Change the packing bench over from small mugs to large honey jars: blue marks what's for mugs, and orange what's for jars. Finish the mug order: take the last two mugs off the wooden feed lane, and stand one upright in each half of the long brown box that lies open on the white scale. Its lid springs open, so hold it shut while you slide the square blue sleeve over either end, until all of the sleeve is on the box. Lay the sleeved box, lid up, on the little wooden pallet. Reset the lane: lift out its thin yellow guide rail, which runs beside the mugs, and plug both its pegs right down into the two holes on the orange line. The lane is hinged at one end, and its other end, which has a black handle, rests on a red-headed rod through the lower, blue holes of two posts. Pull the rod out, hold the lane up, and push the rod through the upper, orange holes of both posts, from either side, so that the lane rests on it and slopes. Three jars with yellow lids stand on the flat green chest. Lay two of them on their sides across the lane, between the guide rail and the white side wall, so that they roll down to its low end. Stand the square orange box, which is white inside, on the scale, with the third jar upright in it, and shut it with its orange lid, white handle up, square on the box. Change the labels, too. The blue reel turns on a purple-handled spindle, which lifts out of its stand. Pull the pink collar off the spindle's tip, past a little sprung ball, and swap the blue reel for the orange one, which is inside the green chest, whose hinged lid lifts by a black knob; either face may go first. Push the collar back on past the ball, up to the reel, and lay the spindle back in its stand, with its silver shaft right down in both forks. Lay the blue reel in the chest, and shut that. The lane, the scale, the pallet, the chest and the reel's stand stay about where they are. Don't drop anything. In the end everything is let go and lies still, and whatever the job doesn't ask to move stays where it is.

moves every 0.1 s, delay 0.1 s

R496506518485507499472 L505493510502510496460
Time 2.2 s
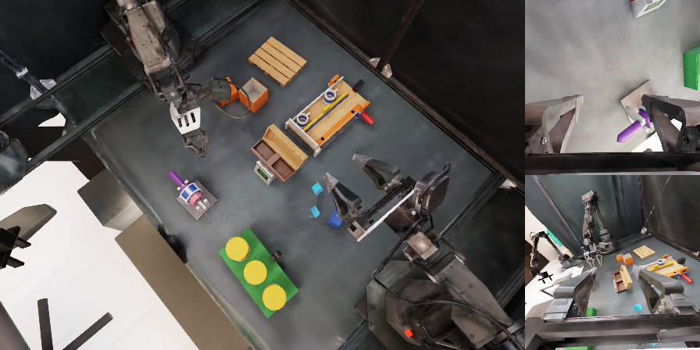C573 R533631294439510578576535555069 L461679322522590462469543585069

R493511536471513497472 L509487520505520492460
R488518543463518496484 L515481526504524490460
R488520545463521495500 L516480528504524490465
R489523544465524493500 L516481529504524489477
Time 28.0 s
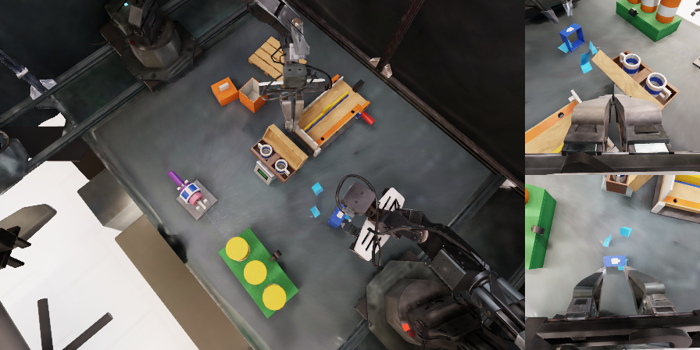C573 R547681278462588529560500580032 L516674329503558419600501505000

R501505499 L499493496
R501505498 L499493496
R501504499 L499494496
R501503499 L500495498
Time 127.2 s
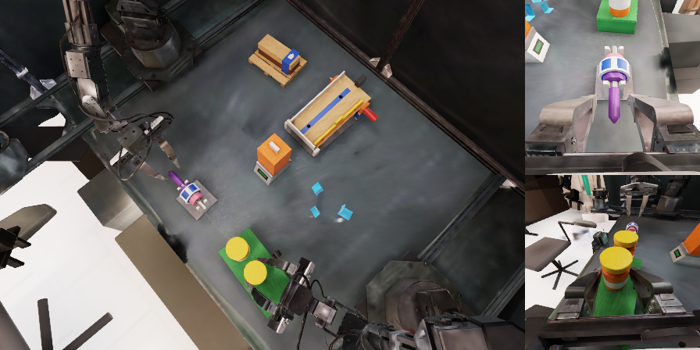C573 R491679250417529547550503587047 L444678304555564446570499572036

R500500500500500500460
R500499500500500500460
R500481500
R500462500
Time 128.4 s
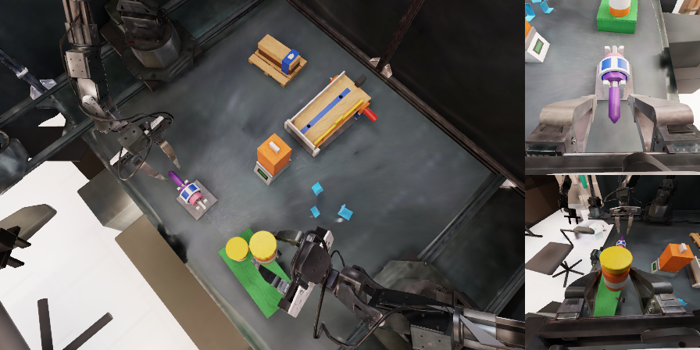C573 R498650263420541544552512584047 L444678304555564446570499572036

R526499567480500483490
R524497566476498484490
R525498566474495479490
R526499566472492474490
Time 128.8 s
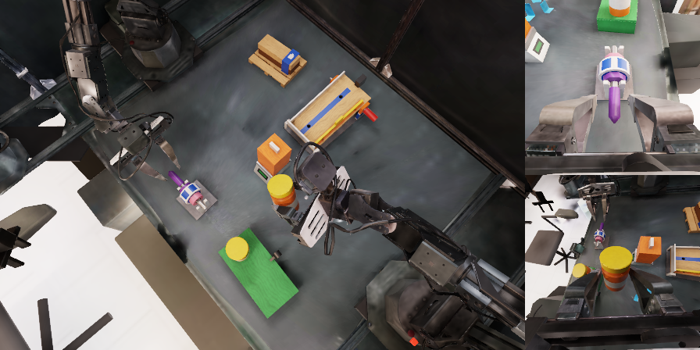C573 R508650288432567531557521579047 L444678304555564446570499572036

R528499567472489469490
R530498568474488465490
R532498568476492461490
R531497567480495460490
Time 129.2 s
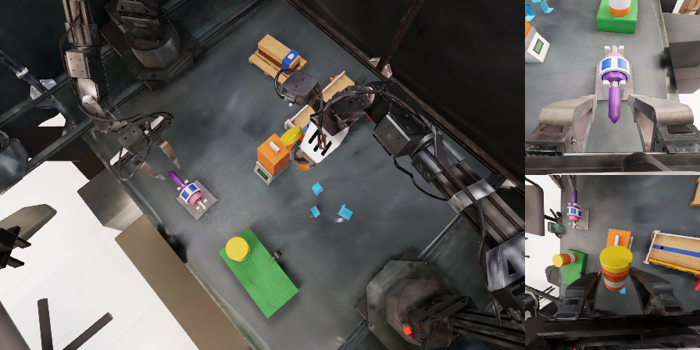C573 R518651311463593496558526577047 L444678304555564446570499572036

R521496544488497473490
R520498542494505474490
R521496548498510473490
R516497537499508479490
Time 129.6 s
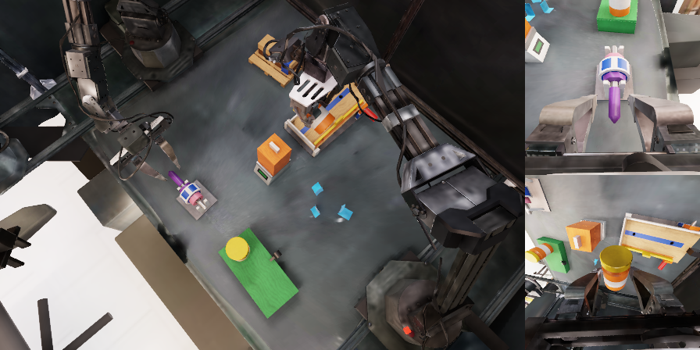C573 R527652330501598480567515572047 L444678304555564446570499572036

R512510524501508486490
R509521521504509490490
R505528514504506494490
R502531508504503498490
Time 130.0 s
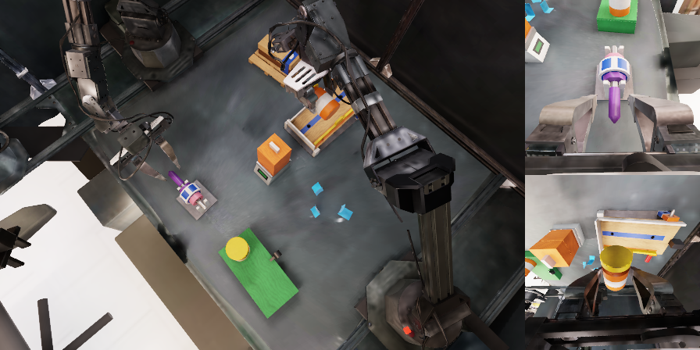C573 R532660340517596478576501565047 L444678304555564446570499572036

R501532502
R500532500
R500522499
R500516499
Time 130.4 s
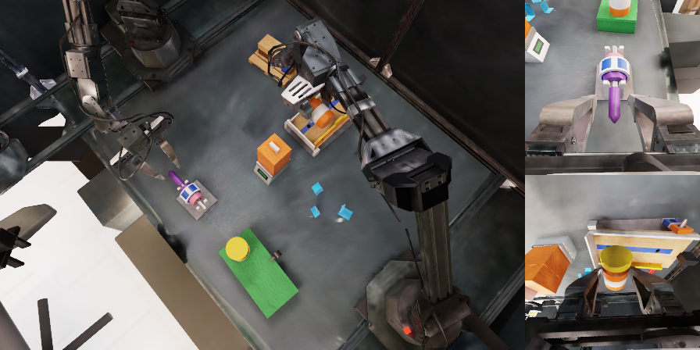C573 R532675341519596479577499563047 L444678304555564446570499572036

R498508500
R499504500
hold
R499496499
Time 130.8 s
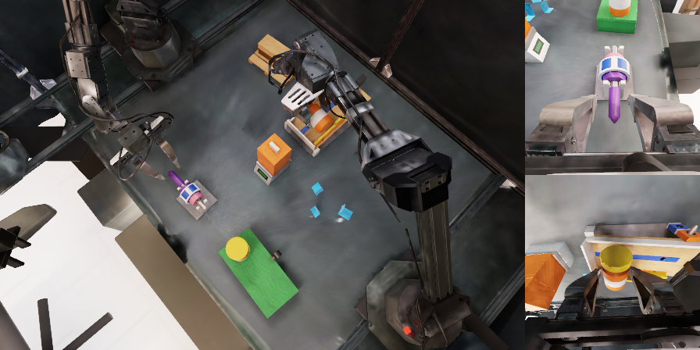C573 R533680341518596480577499563047 L444678304555564447570499572036

R499494499
R499494499
R499493499
R499493499
R499494500
R499493500
R499494500
R499495501
R499495501
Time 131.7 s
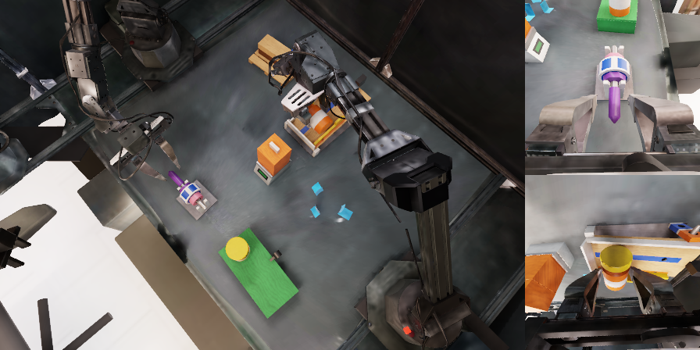C573 R532680341518596480578499563047 L444678304555564447570499572036

R499496500
R500497500
hold
hold
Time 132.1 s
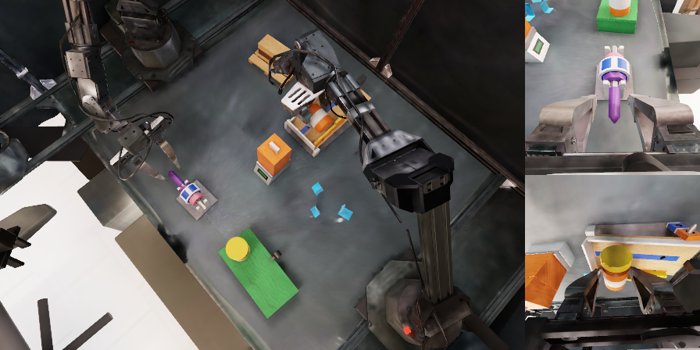C573 R532679341518596480578499563047 L444678304555564447570499572036

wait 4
R500501500
R501502499499500499490
R502503499
R501504499498499499490
R501504500
R500505501
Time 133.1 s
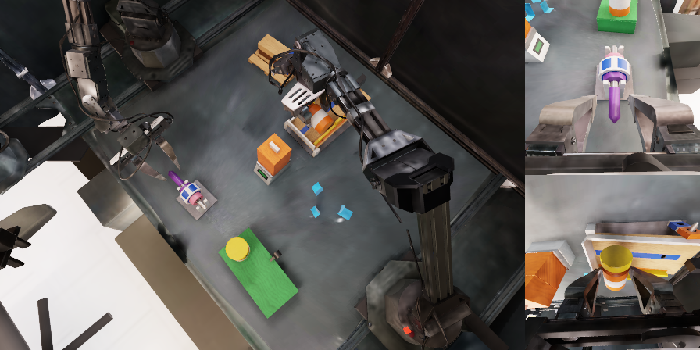C573 R533679340518596479578499563047 L444678304555564447570499572036

R501509501
R501512501
R501512501
R501513500498500499490
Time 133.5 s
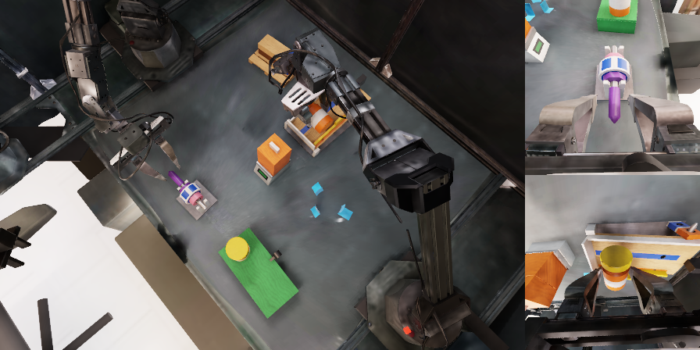C573 R532679341518596480578499563047 L444678304555564447570499572036

R501516498497499498490
R501517498497499498490
R501514499
R501512500
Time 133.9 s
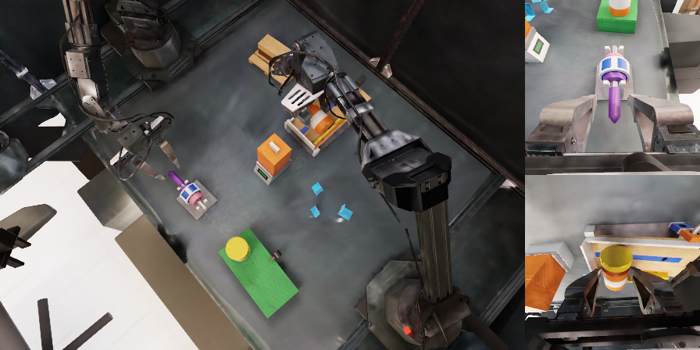C573 R533681341518596479578499563047 L444678304555564447570499572036

R501511499
R501510499
R501511499
R501511499
R501508499
R500504500
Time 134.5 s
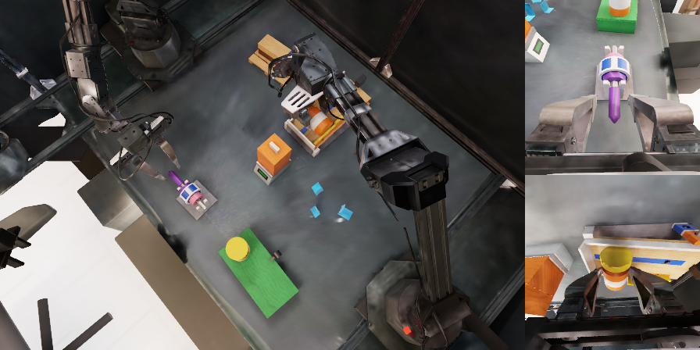C573 R533683341519596478578499563047 L444678304555564447570499572036

R500502500
hold
hold
hold
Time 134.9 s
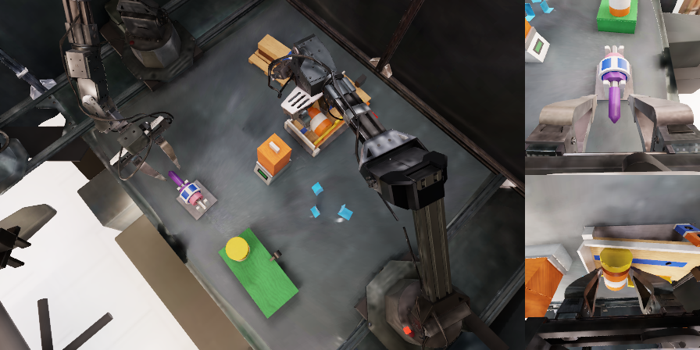C573 R533684341519596478577499563047 L444678304555564447570499572036

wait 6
R500500500499500500514
R500501499499500500513
R500500499500500500511
hold
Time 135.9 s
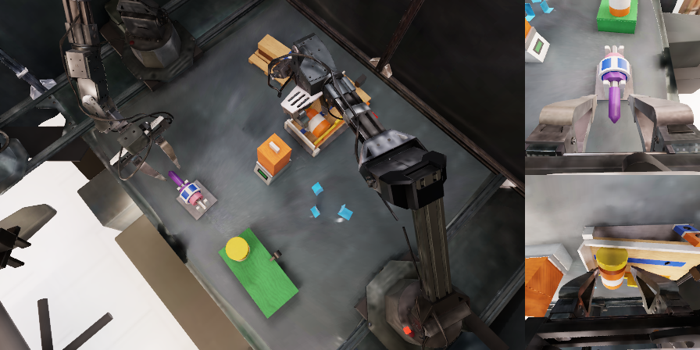C573 R533683341519596478577499564059 L444678304555564447570499572036

hold
hold
R501501499
R501495501
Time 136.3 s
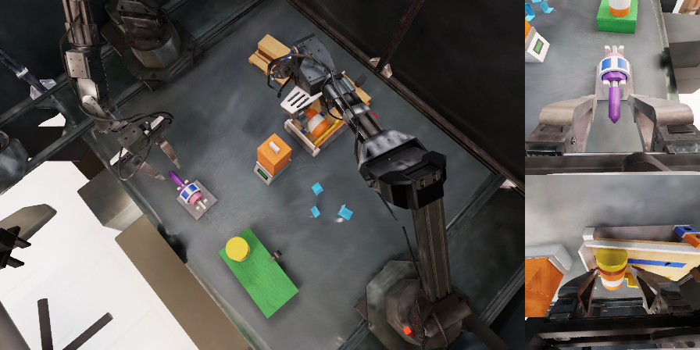C573 R533684341519596478577499564060 L444678304555564447570499572036

R499491502
R499473503
R499459504
R499449502
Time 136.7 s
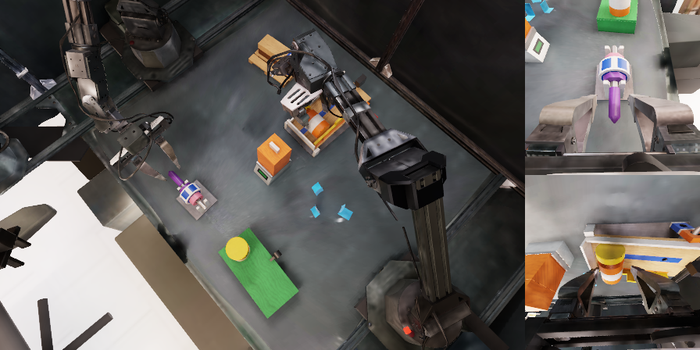C573 R533679341520595477577499564060 L444678304555564447570499572036

R499443501500499501500
R492447486501496507500
R487453472503493511500
R479468460509493519500
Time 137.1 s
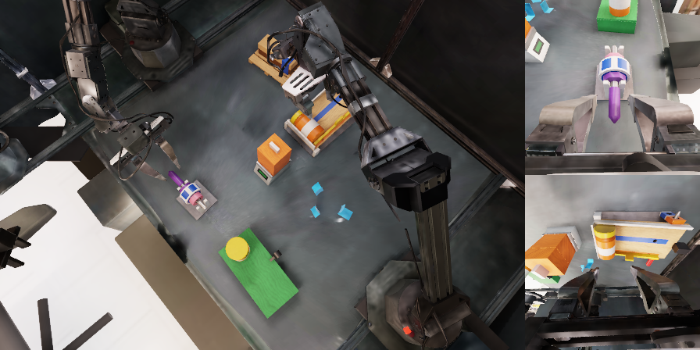C573 R532662338517596477576502565060 L444678304555564447570499572036

R480481466509495517500
R476492459513495522500
R474498449519498527500
R468495441527500533500
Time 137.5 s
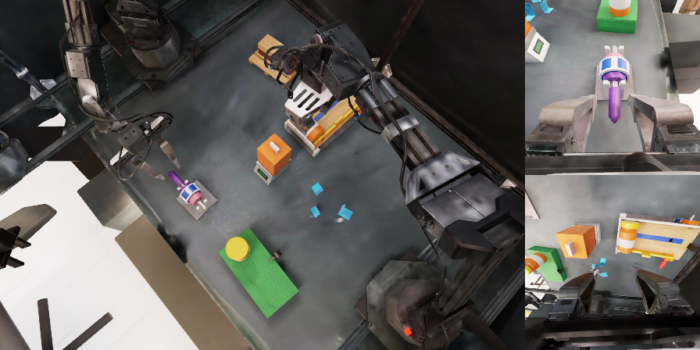C573 R525657325495599491570510571060 L444678304555564447570499572036

R467496438529502534500
R467499438530503534500
R469501439528503532500
R471502439527503531500
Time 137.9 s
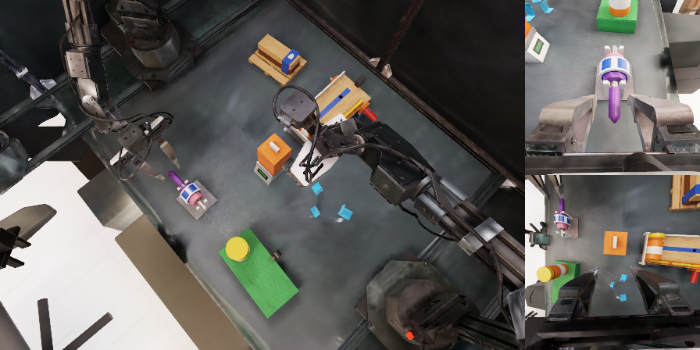C573 R514654303456586527567511574060 L444678304555564447570499572036

R472502439525501529500
R473502439523499528500
R474503439520496526500
R473503438519492524500
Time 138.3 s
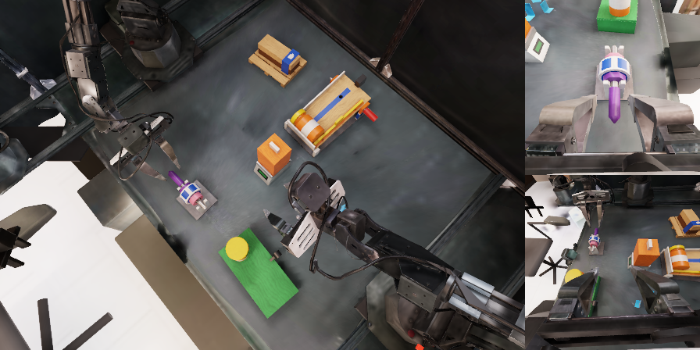C573 R503653281430552549563511577060 L444678304555564447570499572036

R475509441519490519500
R477515444519492515500
R485529461514495510500
R491540474509497505500
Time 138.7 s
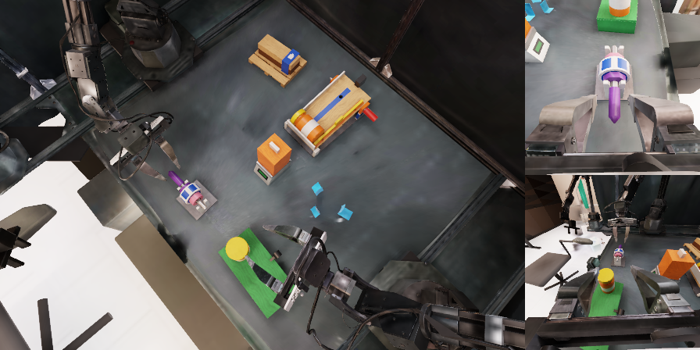C573 R493654261415520549551507585060 L444678304555564447570499572036

R498546490505499501500
R500547495503499499500
R501539497
R502531497
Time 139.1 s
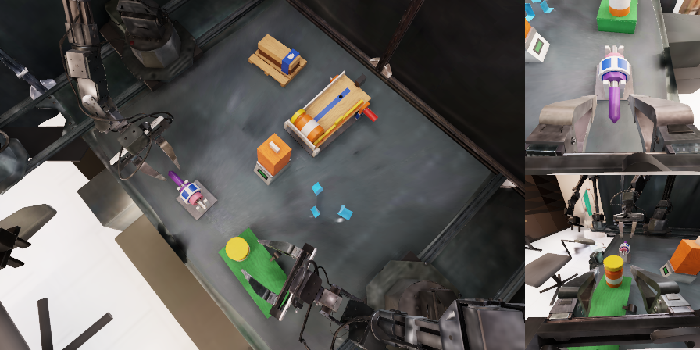C573 R491668257414514550551504586060 L444678304555564447570499572036

R502520497
R500511497
R500507498
R500506498
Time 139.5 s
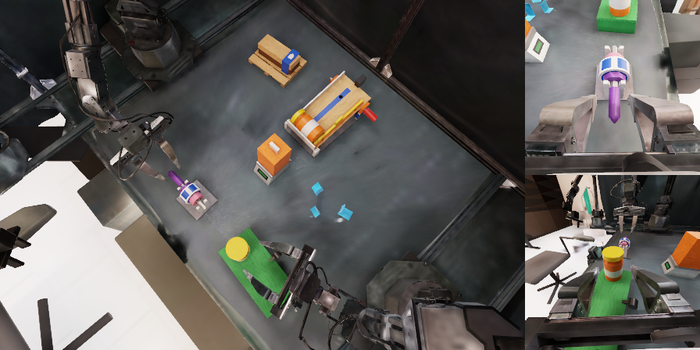C573 R492673257414514550551503586060 L444678304555564447570499572036

R500506498
R500505498
R500505499
R500503498
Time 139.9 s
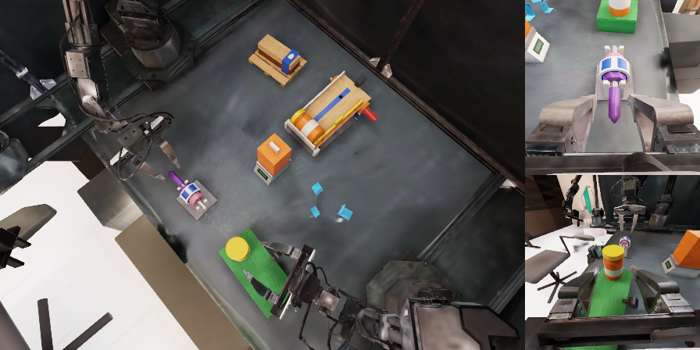C573 R492673257414515549550503586060 L444678304555564447570499572036

R500502499
hold
hold
hold
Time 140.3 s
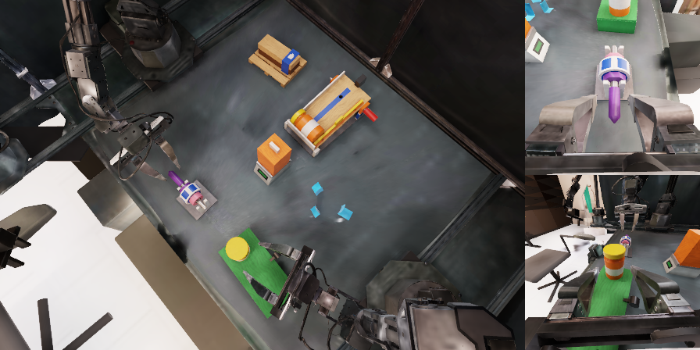C573 R492674256414515549550503587060 L444678304555564446570499572036

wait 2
R491504506500500500506
R481508511500500500506
R475511517
R474511519
R483507514
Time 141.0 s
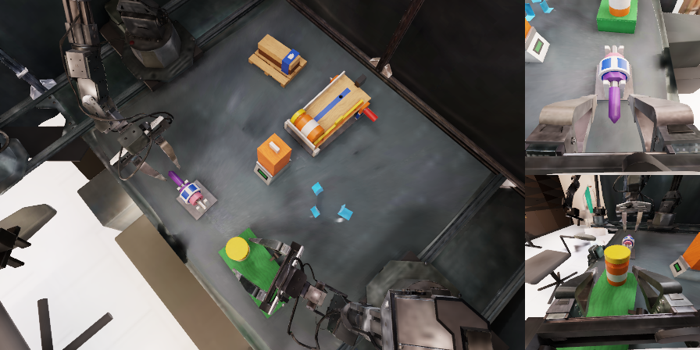C573 R485677259414515548549504587065 L444678304555564446570499572036

R493503509
R498500505
R499500504
R500500503
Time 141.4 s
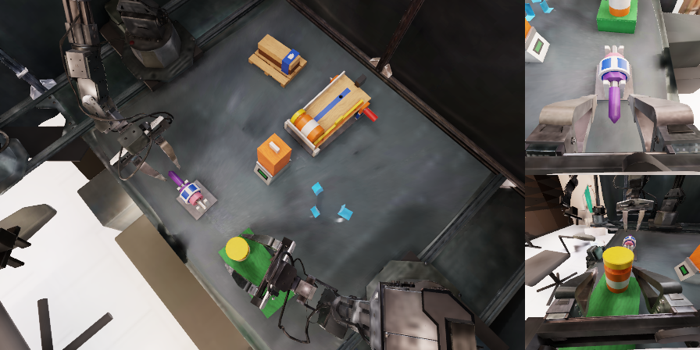C573 R481678261414515548549504587065 L444678304555564446570499572036

R501500504
R500500503
R501500501
hold
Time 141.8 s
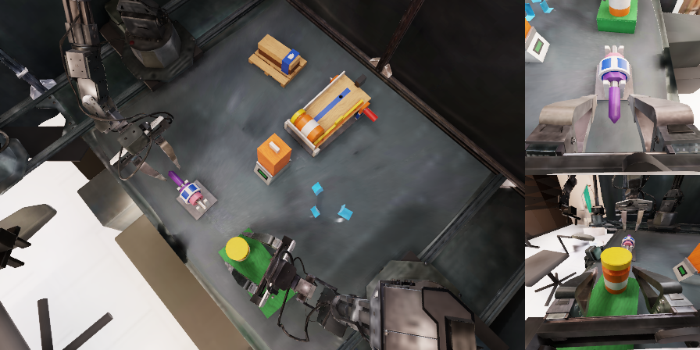C573 R482678262414515549550503587065 L444678304555564446570499572036

hold
hold
R500500499500500499460
R500500499500500499460
R500499499499500500460
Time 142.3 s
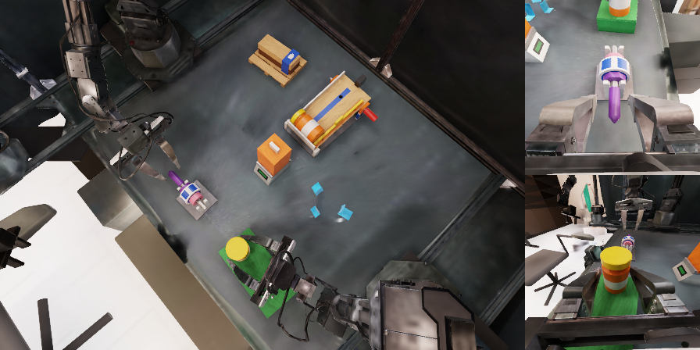C573 R482678262414515549550503587049 L444678304555564447570499572036

R500499500499500501460
R500499500500500500460
R500499501500500500460
R499479500
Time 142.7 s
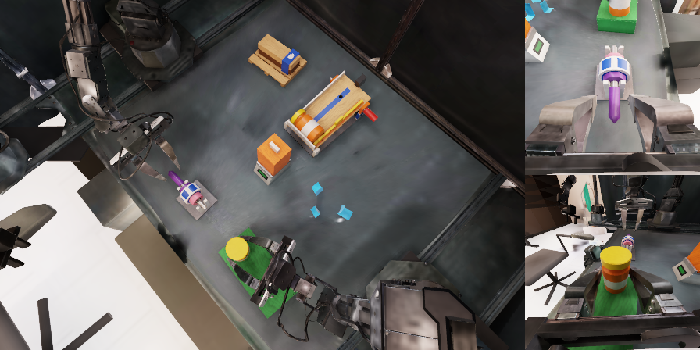C573 R482678262414516549550503587047 L444678304555564447570499572036

R500460500
R504447506498501499490
R509447512497502497490
R522464533492506491490
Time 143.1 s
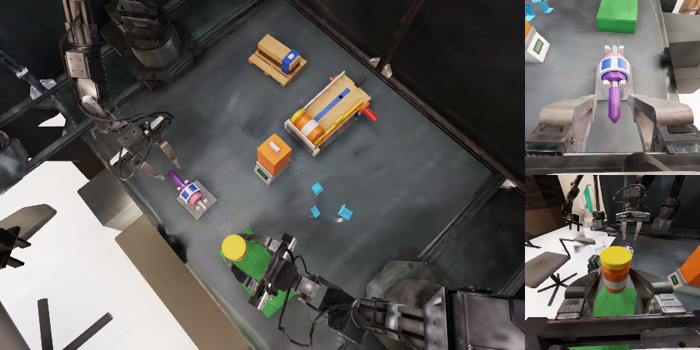C573 R482664262414517549550503587047 L444678304555564447570499572036

R534481551487509486490
R542495563485512481490
R542498566485512479490
R540499565484510478490
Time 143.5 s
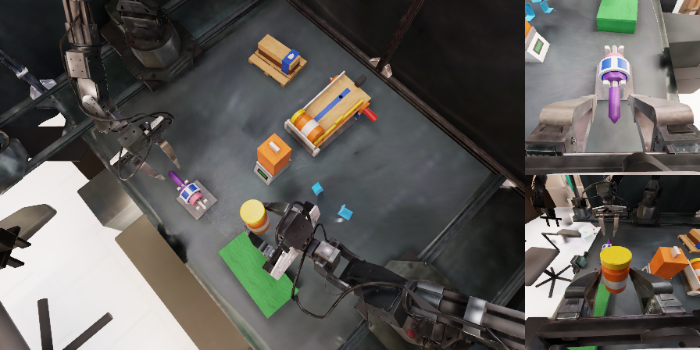C573 R494658279425540553560506580047 L444678304555564447570499572036

R540499566484510478490
R541498567482507477490
R540498566478506480490
R540499565474506480490
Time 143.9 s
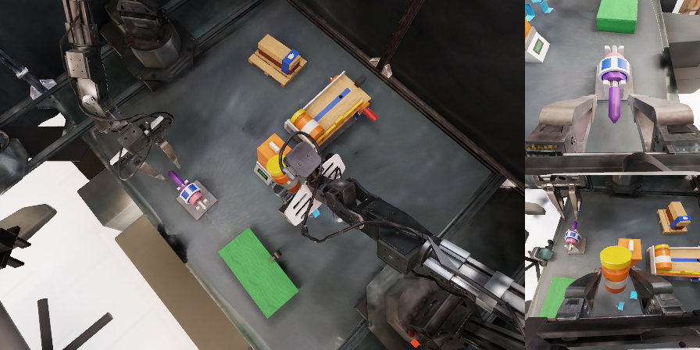C573 R510659301447570548570503572047 L444678304555564447570499572036

R541499566474504479490
R542498566474502478490
R543498566474501478490
R544498566475501479490
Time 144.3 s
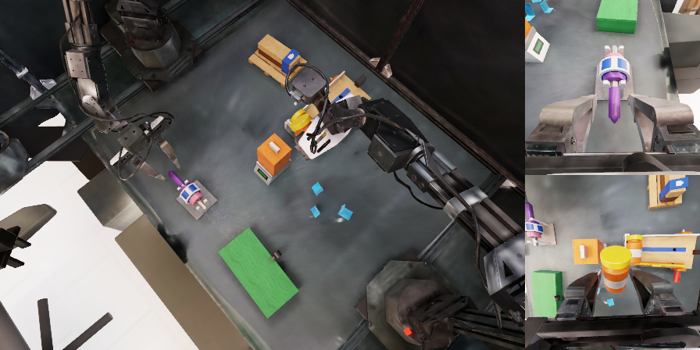C573 R525660323471593522574507567047 L444678304555564447570499572036

R545497566476502479490
R544501563481503482490
R542506559485504484490
R531518542492504490490
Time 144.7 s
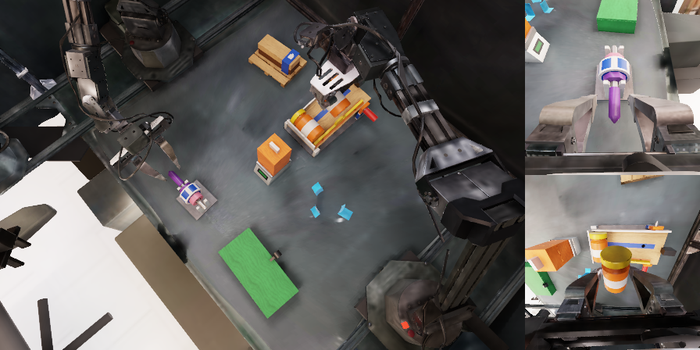C573 R540661345495600494577507563047 L444678304555564447570499572036

R521530525496503494490
R509527514
R503522507
R501514504
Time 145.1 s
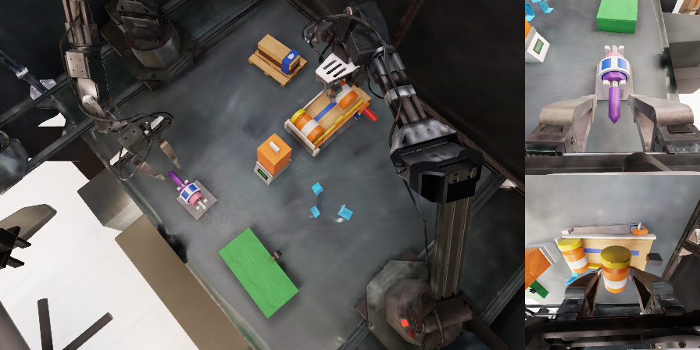C573 R546672354502599488580506560047 L444678304555564447570499572036

R502511502
R502504501
R502500501
R502497501
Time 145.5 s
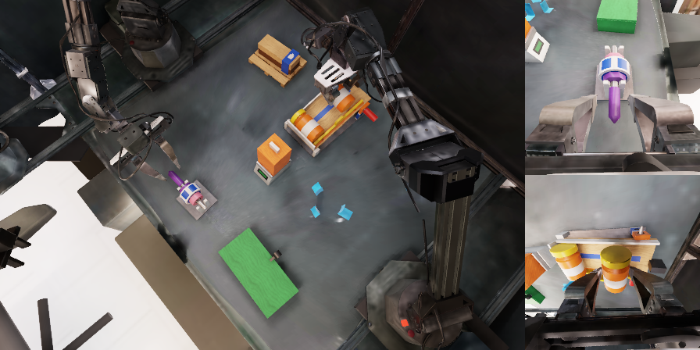C573 R546677354502599488580505560047 L444678304555564447570499572036

R502496501
R501497501
R501496501
R502496502
R501497501
R501496502
R502496502
R501497501
R501497501
R500497501
R499497501
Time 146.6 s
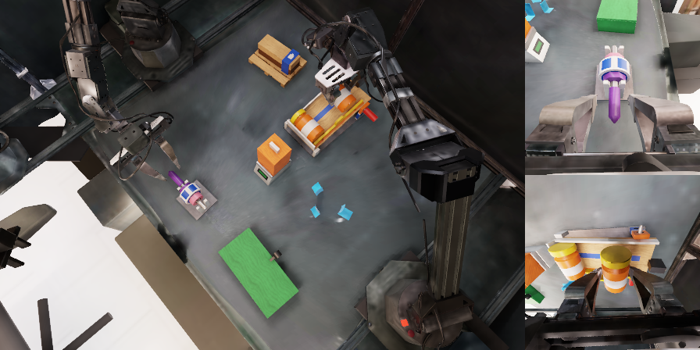C573 R547676354502599488580505560047 L444678304555564447570499572036

R499497501
R499498500
R499498500
R499498500
R499498501
R499498501
hold
hold
R499498500
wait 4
R500500500500499500490
R501502499499498500490
R501503499499497500490
R501503499499497500490
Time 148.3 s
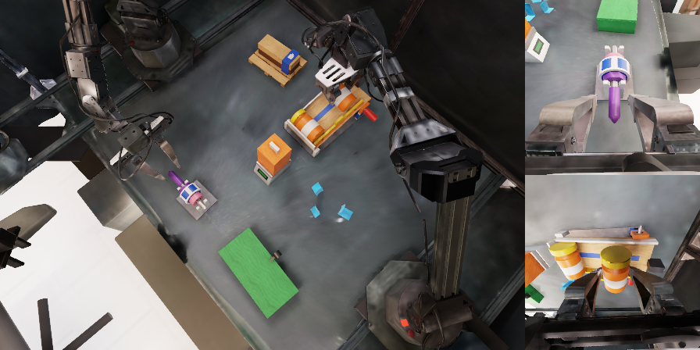C573 R547676354502599488579505561047 L444678304555564447570499572036

R500504498
R501505498
R501508498
R500511497497499499490
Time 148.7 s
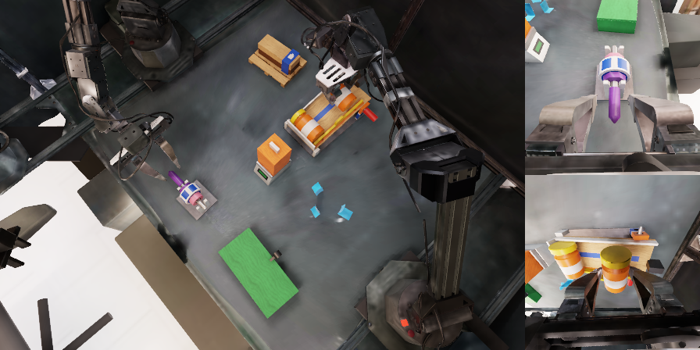C573 R547676354502599489578505563047 L444678304555564447570499572036

R501511497497499499490
R501514497497500499490
R501517497497500499490
R501518497496500499490
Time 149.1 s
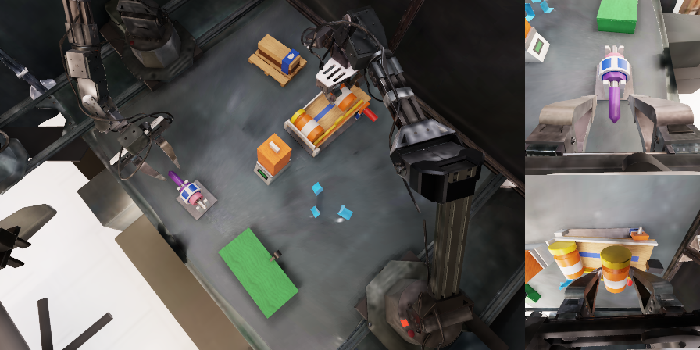C573 R547676355503599489577505563047 L444678304555564447570499572036

R501517496496500499490
R501515496496500499490
R501513497497500499490
R500513497
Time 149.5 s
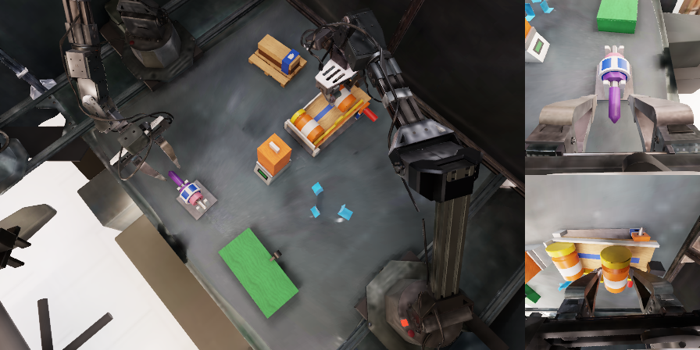C573 R547678354503599488577505563047 L444678304555564447570499572036

R501512497
R500509498
R500506498
R500504499
